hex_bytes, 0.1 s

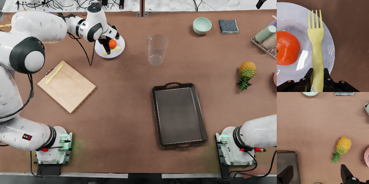R 560 549 607, -1 99 -10, 100 2 8, 89. L -226 955 668, 1 100 -3, 39 -3 -92, 23. Camera 1026, -1 93 36, 100 2 0

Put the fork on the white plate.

8008008008008008000108027FE8187F480E804FFF
